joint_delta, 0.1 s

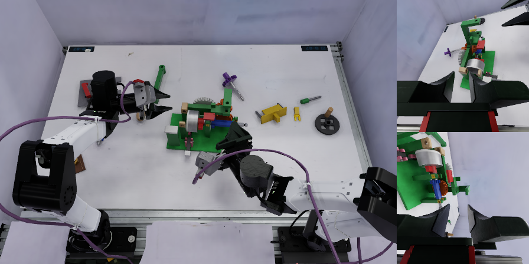R joints 63 73 21 44 37 -74, 269 -72 193, 89 43 -13, 20 -13 97, 43. L joints -8 89 50 16 65 41, 371 114 193, 27 -95 -17, -92 -20 -32, 34. Camera -155 3 955, 48 2 -88, 0 -100 -2

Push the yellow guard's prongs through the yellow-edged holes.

R410448585239438605499 L500500500500500500501
